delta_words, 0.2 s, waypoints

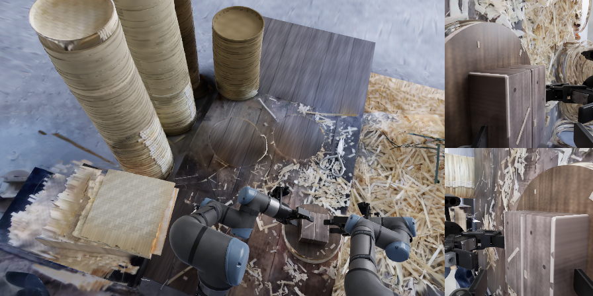R 435 1387 478, -85 50 18, 49 86 -11, 88. L 350 1386 496, 85 50 -17, 49 -86 -10, 88. Camera 1502, 0 85 53, 100 0 0

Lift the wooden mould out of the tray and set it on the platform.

R left 5 up 2 away 1 tipaway 0 open 1 L right 5 down 1 near 1 tipaway 0
